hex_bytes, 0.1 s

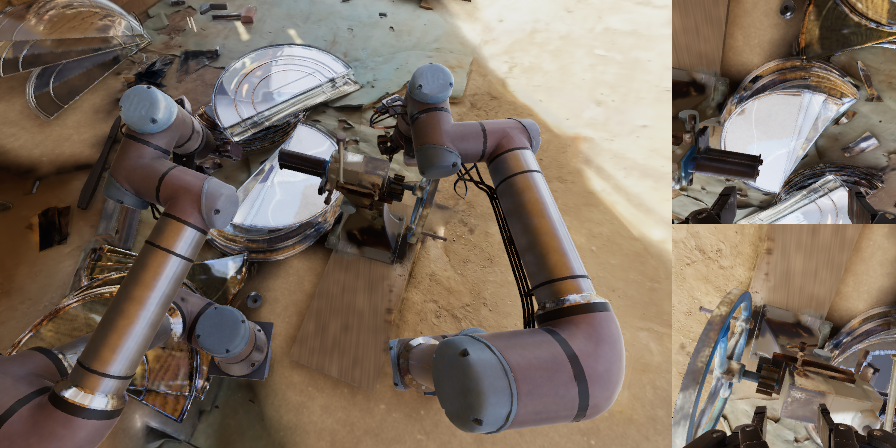R 180 711 617, 1 96 28, -100 0 3, 44. L -279 673 579, 5 89 46, -100 1 10, 87. Camera 1357, 2 87 50, 100 -2 0

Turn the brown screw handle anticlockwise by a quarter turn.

7B790C83D7FC8357F3809800800800800800800012
